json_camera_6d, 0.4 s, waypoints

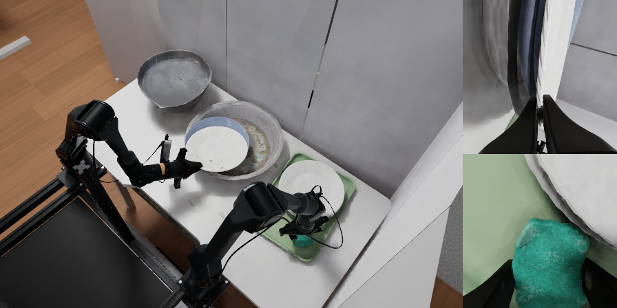R 233 270 1237, 0 56 83, 96 -23 15, 57. L -116 43 1298, 85 -11 51, 22 -81 -54, 5. Camera 1198, 0 -55 -83
{"right": {"position": [0.233, 0.270, 1.237], "rotation": [-0.272, -0.799, 0.537, 0.962, -0.227, 0.149], "gripper": 0.057}, "left": {"position": [-0.116, 0.043, 1.298], "rotation": [-0.477, -0.574, 0.665, 0.219, -0.811, -0.543], "gripper": 0.005}}

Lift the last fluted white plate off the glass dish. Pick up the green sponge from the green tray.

{"right": {"position": [0.226, 0.240, 1.187], "rotation": [-0.287, -0.800, 0.528, 0.958, -0.242, 0.154], "gripper": 0.040}, "left": {"position": [-0.115, 0.012, 1.248], "rotation": [-0.467, -0.584, 0.664, 0.224, -0.805, -0.550], "gripper": 0.000}}
